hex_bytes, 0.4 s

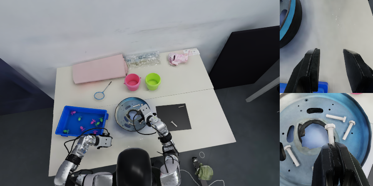R -1 940 315, -46 68 57, 80 3 60, 7. L -188 952 145, 60 79 8, -8 16 -98, 31. Camera 1061, -1 90 44, 100 2 0

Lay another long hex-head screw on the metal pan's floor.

A2F4B3AD68E2859718FFF8008008008008008009CA
